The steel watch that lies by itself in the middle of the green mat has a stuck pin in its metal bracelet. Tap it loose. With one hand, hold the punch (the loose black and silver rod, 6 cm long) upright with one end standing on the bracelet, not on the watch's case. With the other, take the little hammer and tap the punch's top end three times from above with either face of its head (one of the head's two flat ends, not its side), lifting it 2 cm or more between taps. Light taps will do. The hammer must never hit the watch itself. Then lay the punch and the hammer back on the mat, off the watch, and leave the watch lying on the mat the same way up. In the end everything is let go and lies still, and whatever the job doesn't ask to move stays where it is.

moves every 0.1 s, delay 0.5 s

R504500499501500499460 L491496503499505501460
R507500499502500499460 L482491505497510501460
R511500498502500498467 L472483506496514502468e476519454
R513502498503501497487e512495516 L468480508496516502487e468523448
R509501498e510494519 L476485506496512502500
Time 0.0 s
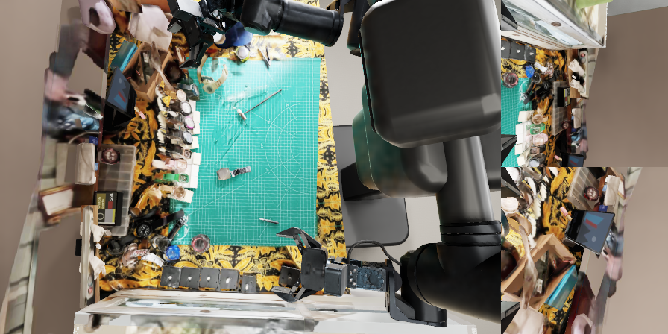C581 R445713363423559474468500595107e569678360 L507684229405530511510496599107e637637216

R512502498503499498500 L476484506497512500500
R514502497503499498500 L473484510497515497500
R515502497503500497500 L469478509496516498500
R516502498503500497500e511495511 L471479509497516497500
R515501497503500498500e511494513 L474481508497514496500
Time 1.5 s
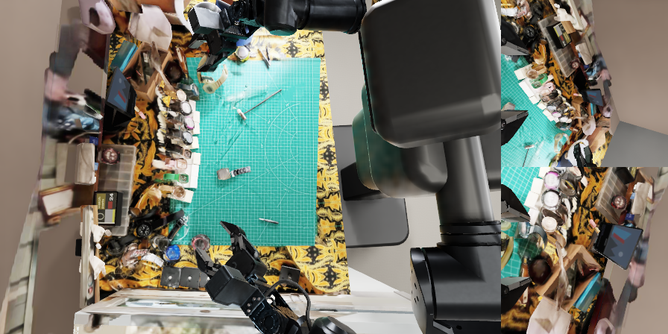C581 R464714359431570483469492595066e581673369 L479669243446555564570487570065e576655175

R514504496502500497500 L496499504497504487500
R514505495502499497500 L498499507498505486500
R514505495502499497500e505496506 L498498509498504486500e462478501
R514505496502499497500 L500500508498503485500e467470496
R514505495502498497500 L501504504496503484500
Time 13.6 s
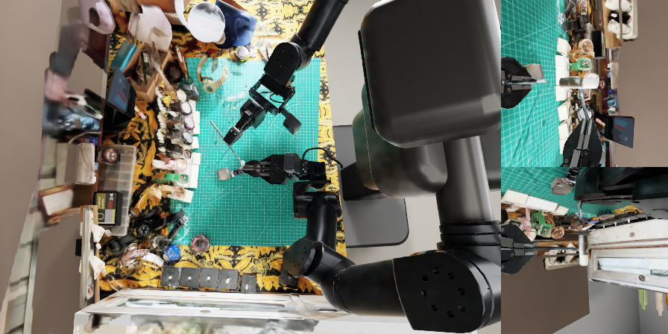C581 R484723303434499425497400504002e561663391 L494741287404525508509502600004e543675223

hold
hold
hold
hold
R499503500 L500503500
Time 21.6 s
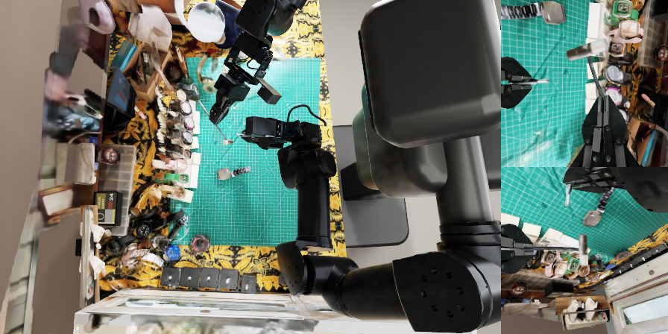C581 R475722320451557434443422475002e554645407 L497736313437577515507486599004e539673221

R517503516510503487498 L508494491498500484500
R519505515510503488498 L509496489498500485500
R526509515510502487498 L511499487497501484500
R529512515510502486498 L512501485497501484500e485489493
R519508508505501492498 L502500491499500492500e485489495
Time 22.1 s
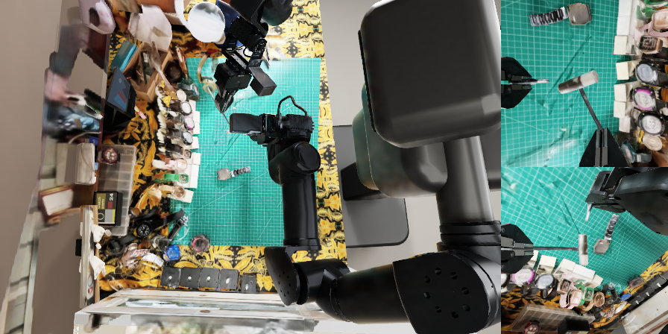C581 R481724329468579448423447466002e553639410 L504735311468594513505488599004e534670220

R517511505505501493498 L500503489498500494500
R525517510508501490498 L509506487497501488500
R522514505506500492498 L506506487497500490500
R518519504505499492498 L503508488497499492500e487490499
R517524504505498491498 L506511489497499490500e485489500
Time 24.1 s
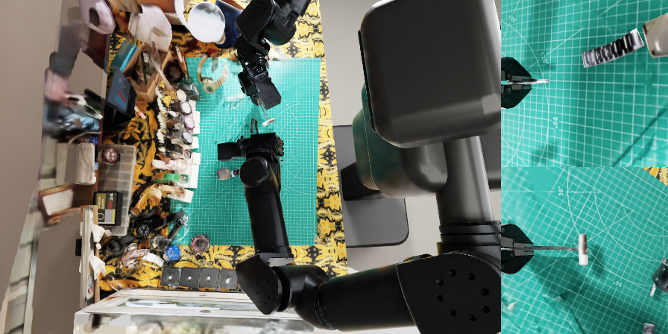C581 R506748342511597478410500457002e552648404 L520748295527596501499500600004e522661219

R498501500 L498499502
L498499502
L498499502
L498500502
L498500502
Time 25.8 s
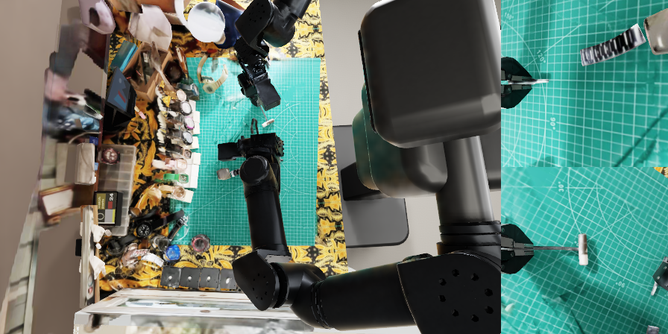C581 R506749342510597478410500456007e552649404 L519749295526596500500500600011e521660220

L498499502
R500490500500500500511 L498489501500500500510
R500480500500500500511 L499479500500500500510
R500467500500500500521 L497467500501499501521
R502460501500500500516 L497460500501499501516
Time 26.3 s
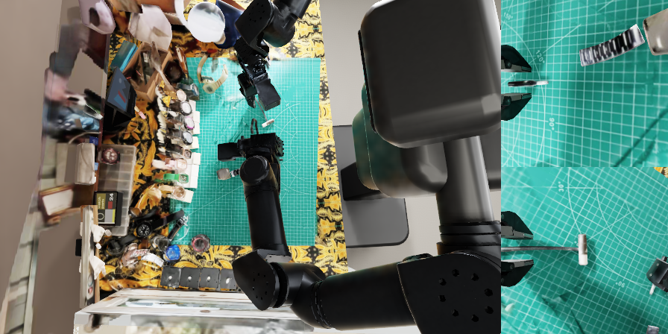C581 R506749342510597478410500456025e552648404 L519749295526597500500500600026e521660219

R501475501500500500509 L497474501501500501510e488486492
R502493502 L497491501e490489499
R503500501 L497499498
R503500501
R502500500
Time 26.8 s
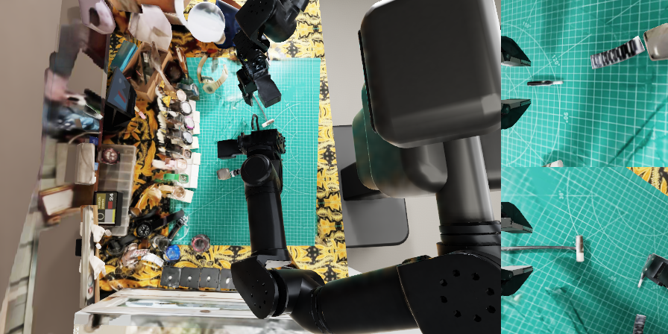C581 R505738341510597478410499456047e552645406 L520737295526596500499501600047e519658217

R502500500
R502500500
R502500500
R502500500
R502500500
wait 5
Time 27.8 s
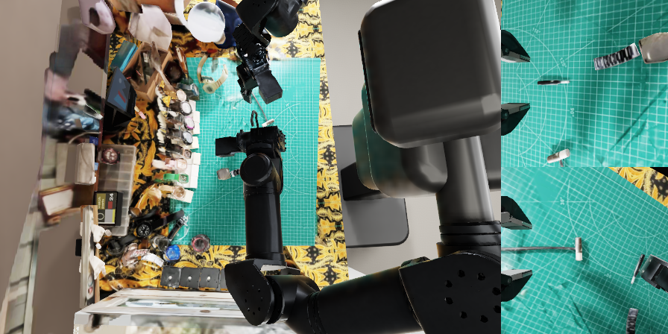C581 R506736342510597478410500456049e552642408 L519735296525597500499500600049e517656215

hold
hold
hold
hold
hold
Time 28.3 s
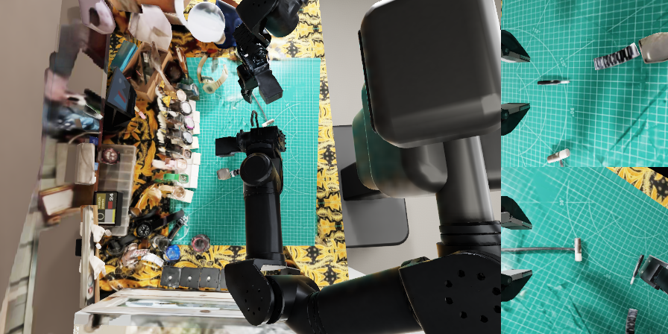C581 R506736342510597478410500456049e552642408 L519735296525597500499500600049e517656215

hold
hold
hold
hold
hold
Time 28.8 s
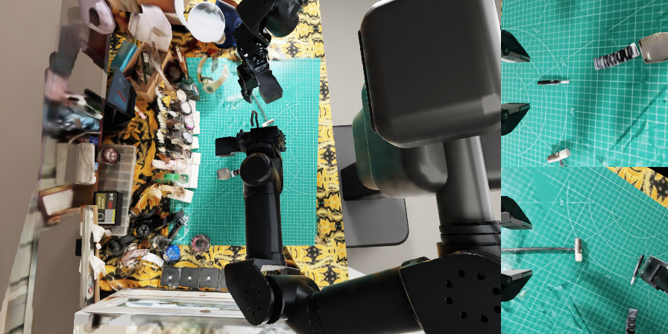C581 R506736342510597478410500456049e552642408 L519735296525597500499500600049e517656215

done
